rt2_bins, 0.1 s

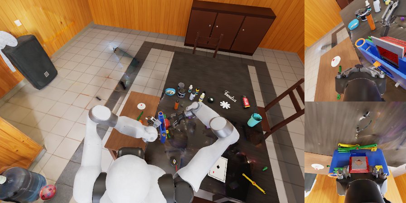R 512 -203 102, -7 72 -69, -100 -10 0, 68. L 556 -93 88, 76 -10 -65, -49 -75 -45, 0. Camera -119 -62 1162, 63 -1 -77, 1 -100 2

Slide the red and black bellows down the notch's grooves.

0 129 128 126 129 128 128 180 128 128 128 128 128 128 255
